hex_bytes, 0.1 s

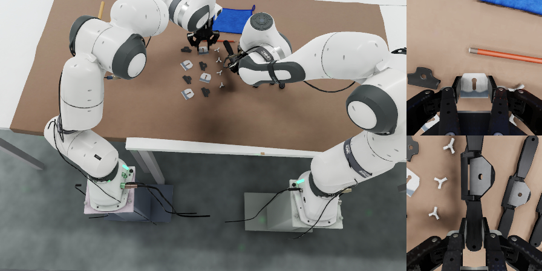R 164 1039 709, -5 99 16, 93 -1 36, 24. L 9 1103 872, 0 100 0, 99 0 12, 44. Camera 1114, 1 93 37, 100 -1 0

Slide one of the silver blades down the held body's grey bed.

7A485A78481181871CFE9800800800800800800F64
